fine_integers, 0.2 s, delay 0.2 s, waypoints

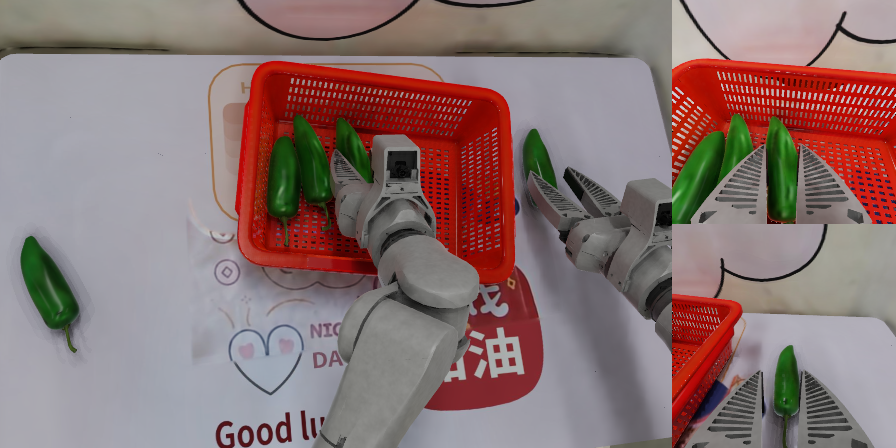R 526 -351 61, 77 0 -64, 0 -100 -1, 48. L 595 -85 35, 68 -6 -73, -8 -100 1, 40. Camera 328 129 799, 23 -21 -95, -17 -97 18
52575,-35117,6062,-28421,99,-13310,4788,59486,-8513,3452,28818,-1150,11450,4008

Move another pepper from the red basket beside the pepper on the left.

52565,-35071,6089,-28451,89,-13298,4933,57517,-8165,10452,27484,-1064,14329,3741
